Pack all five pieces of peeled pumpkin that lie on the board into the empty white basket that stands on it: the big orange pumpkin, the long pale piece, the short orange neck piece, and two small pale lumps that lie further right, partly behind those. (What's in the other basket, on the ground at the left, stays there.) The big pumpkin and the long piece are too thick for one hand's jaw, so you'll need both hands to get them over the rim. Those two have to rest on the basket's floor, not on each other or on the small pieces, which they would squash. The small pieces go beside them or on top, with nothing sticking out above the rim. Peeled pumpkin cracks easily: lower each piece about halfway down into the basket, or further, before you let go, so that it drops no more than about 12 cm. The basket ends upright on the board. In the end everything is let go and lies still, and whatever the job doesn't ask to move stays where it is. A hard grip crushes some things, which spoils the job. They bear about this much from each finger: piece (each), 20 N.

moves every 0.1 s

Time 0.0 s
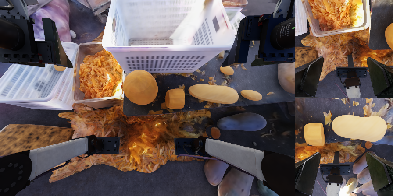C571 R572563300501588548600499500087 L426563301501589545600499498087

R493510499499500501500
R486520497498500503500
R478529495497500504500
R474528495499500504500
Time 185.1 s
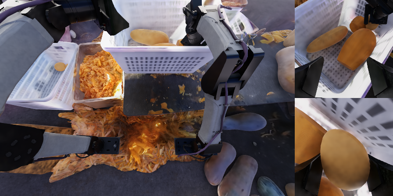C571 R567615366553577536559497419071 L475558350577523559562496421086

R494502502
R494502502
R494502502
R494502502
R494502501
R495501501
R498500500500499501517
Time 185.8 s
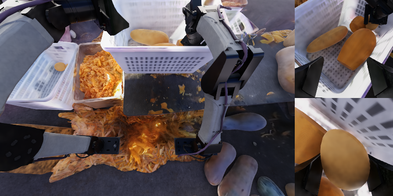C571 R566615366553577536559497419073 L475558350577523559562496421086

R500499498500499501517
R502497497500499501513
R505495497
R505494497
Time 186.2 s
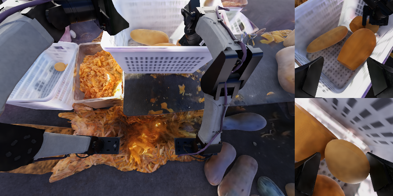C571 R565616365552578535560496420086 L475558350577523559562496421086

R506493497
R504480503505498499500
R502466508509496498500
R501445512514493497500
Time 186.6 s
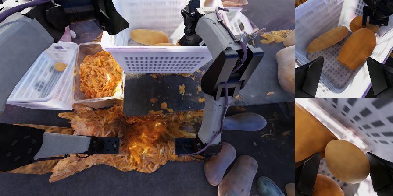C571 R565616365552578536561496421087 L475558350577523559562496421086

R500425515519491495500
R500426515519493496500
R504407513523493496500
R508421507519496497500
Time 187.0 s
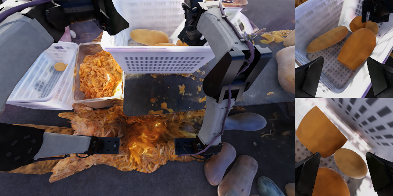C571 R562606369549573548567504426087 L475558350577523559562496421086

R513412502520496496500
R515428497514497496500
R519422489514498496500
R523414484515498497500
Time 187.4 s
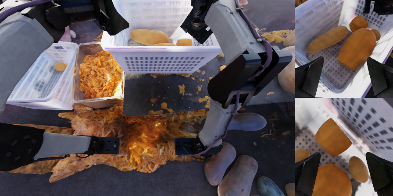C571 R562593370547567558570512430087 L475558350577523559562496421086

R523423484513499497500
R530416476514501498500
R530434479511502498500
R536429471511503499500
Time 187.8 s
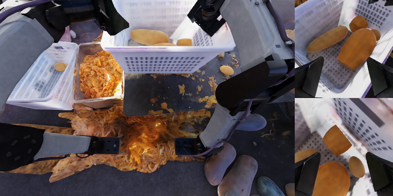C571 R565579368545562564571519432087 L475558350577523559562496421086

R530442474508503498500
R535445469507504500500
R541449464506506501500
R548449458505508503500
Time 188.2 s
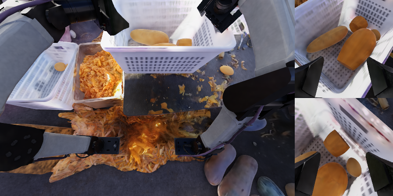C571 R571571365545560566568524431087 L475558350577523559562496421086

R540454462505507501500
R526462469504505500500
R528472470503506502500
R537479467502509506500
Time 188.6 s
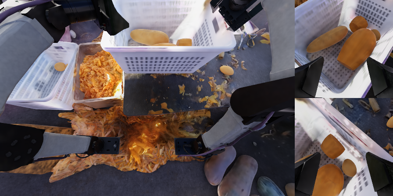C571 R578567361546561565565527429087 L475558350577523559562496421086

R548480461501512508500
R554484460501516509500
R550489461501516510500
R553498461498518508500
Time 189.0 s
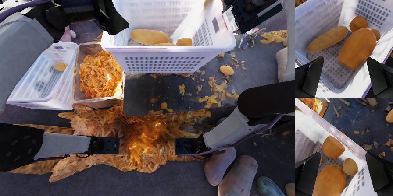C571 R586567358543565563555537425087 L475558350577523559562496421086

R559511461494520507500
R551518465494519509500
R535515474496515509500
R530522479496515511500
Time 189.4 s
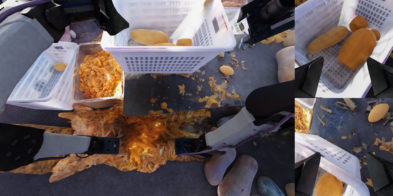C571 R602573351548571551537537415086 L475558350577523559562496421086

R531528482496516512500
R531527481496515511500
R531528481496516511500
R529527482496517511500
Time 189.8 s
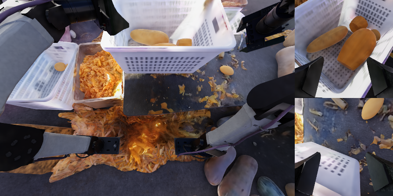C571 R610585351545579542519537409086 L475558350577523559562496421086

R526523484497516510500
R526527484496516511500
R527527484497517511500
R525522484497516510500
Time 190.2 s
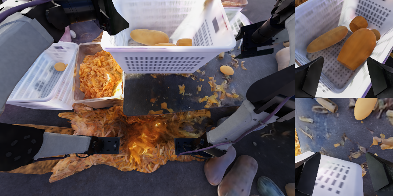C571 R616597351540585533502535406086 L475558350577523559562496421086

R525523485497517510500
R525524486498517510500
R523518487499516509500
R524514488499516508500
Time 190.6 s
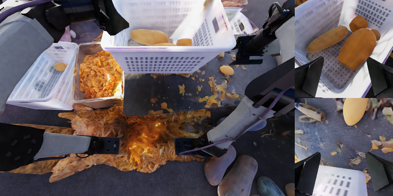C571 R621610350534591524484531406086 L475558350577523559562496421086

R522509490500515507500
R520506491500513506500
R518503489499512506500
R516496489499509504500
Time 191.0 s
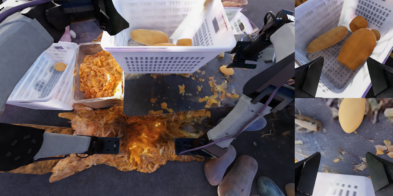C571 R625617351530593521472529408086 L475558350577523559562496421086

R515493488499508503500
R514493486499507502500
R514493486499507502500
R514494486498507502500
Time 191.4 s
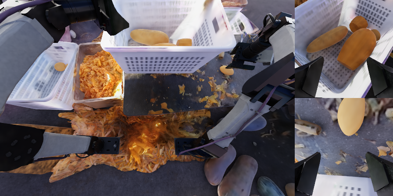C571 R626619352528594520467529410086 L475558350577523559562496421086

R514496487498507502500
R514495487498506502500
R513493486498506502500
R513489486499505501500
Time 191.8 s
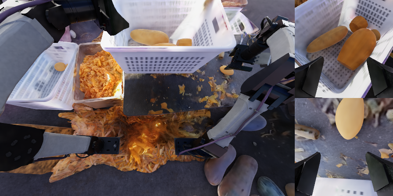C571 R627623352527595518464527411086 L475558350577523559562496421086

R512487486499504500500
R511486486499503500500
R511486486498503500500
R511486485498503500500
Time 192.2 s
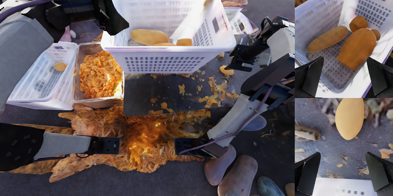C571 R628622352526595518463527411086 L475558350577523559562496421086

R511486485498503499500
R510488486498503499500
R506489490
R502488496
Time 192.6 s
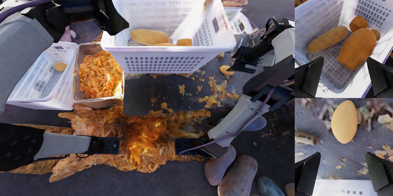C571 R630622348525596515460524412086 L475558350577523559562496421086

R501488499
R501489501
R501491501
R501491501
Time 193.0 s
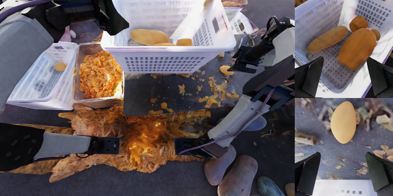C571 R630621348526596514460524412086 L475558350577523559562496421086

R502492501
R501492501
R501495501
hold
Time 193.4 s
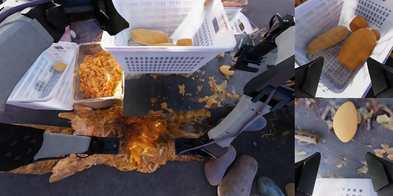C571 R631619348528595515460526412086 L475558350577523559562496421086

hold
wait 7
R504510501498500499494
R507518500494501497494
R511530500493501497493
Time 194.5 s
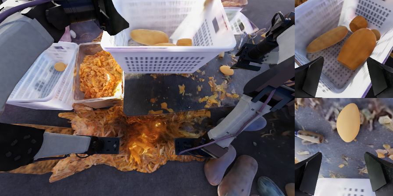C571 R633617349531594517460529413081 L475558350577523559562496421086

R512546497491502498500
R507552494490501501500
R506553495491500502500
R506549497494500502500
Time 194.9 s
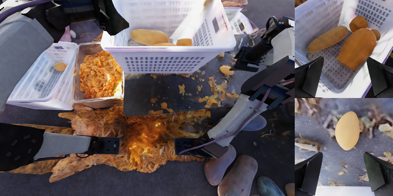C571 R634623349532594512460525412079 L475558350577523559562496421086

R506547498495500502500
R505545497494500502500
R505545496494500502500
R504545495494499502500
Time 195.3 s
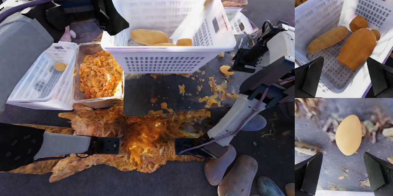C571 R635627350533594512459525412079 L475558350577523559562496421086

R505541495495499502500
R505542494494499502500
R504543493494500503500
R503545493493500503500
